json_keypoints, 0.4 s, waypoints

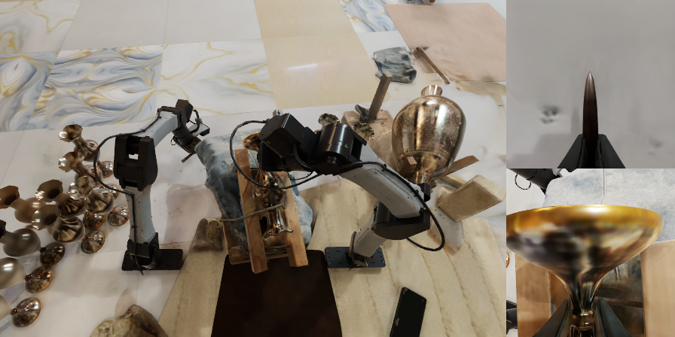R 182 -21 390, 51 44 -74, 22 -90 -38, 16. L 433 247 58, 9 -14 -99, -65 -76 5, 8. Camera -183 14 942, 51 -1 -86, -1 -100 1
{"right": {"points": [120.9, -73.9, 479.6, 177.7, -5.0, 397.4, 185.7, -37.5, 383.6]}, "left": {"points": [422.3, 263.7, 175.9, 424.3, 236.3, 58.2, 442.6, 258.0, 56.9]}}

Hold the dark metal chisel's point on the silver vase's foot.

{"right": {"points": [125.7, -93.7, 467.2, 178.4, -12.6, 395.5, 183.4, -28.5, 384.0]}, "left": {"points": [422.1, 263.7, 175.9, 426.7, 239.5, 58.0, 439.6, 254.8, 57.1]}}
